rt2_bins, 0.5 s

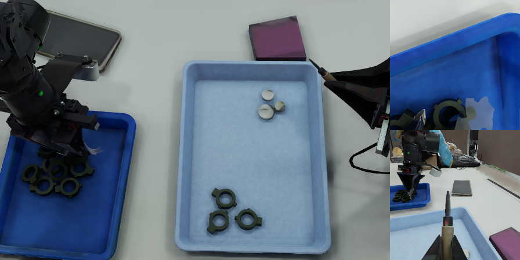R 461 -175 122, 32 95 -1, 95 -32 -3, 10. L 419 180 28, -18 -27 -95, -34 -88 32, 34. Camera 12 -18 860, 46 3 -89, 0 -100 -3

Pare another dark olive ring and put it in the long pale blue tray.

0 128 128 128 128 128 128 255 127 126 124 128 128 128 164
